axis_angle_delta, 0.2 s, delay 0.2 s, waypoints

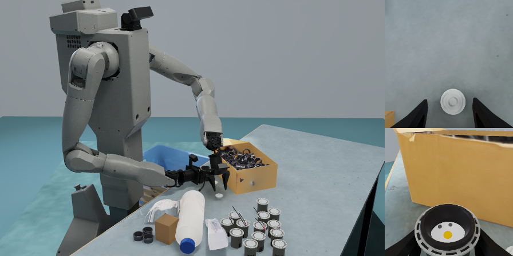R 419 102 44, 55 83 -11, 83 -56 0, 52. L 538 -56 56, 30 -43 -85, -83 -56 0, 50. Camera 952 -1598 929, -31 89 -34, 94 33 0

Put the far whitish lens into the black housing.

right position: 0.0 0.0 0.0; rotation: 0.61 -0.37 0.70 0.2; gripper: 4.3
left position: -0.3 -0.3 -1.7; rotation: 0.19 0.89 -0.42 1.6; gripper: 5.0
